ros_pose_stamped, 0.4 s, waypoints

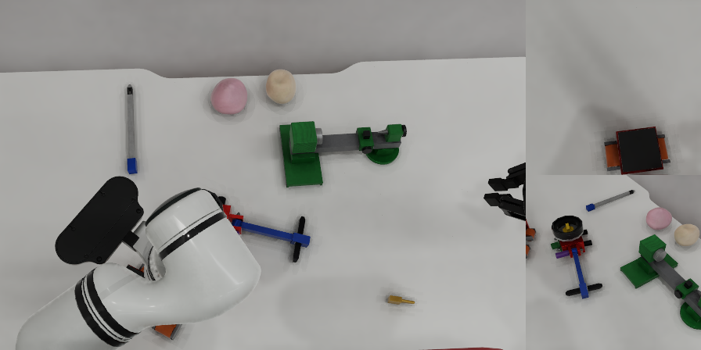R 359 -273 191, 30 59 -75, 89 -45 0, 16. L 287 162 114, 19 25 -95, 80 -60 0, 44. Camera 95 37 796, 45 -2 -90, -5 -100 0
right_pose: {position: {x: 0.3586, y: -0.2729, z: 0.1906}, orientation: {x: -0.795, y: -0.491, z: -0.303, w: 0.187}}
right_gripper: {position: 0.0165}
left_pose: {position: {x: 0.2869, y: 0.1619, z: 0.1136}, orientation: {x: -0.883, y: -0.442, z: -0.141, w: 0.073}}
left_gripper: {position: 0.0439}

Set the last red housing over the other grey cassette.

right_pose: {position: {x: 0.3588, y: -0.2730, z: 0.1907}, orientation: {x: -0.796, y: -0.490, z: -0.303, w: 0.186}}
right_gripper: {position: 0.0158}
left_pose: {position: {x: 0.2695, y: 0.1542, z: 0.1022}, orientation: {x: -0.857, y: -0.487, z: -0.146, w: 0.085}}
left_gripper: {position: 0.0000}
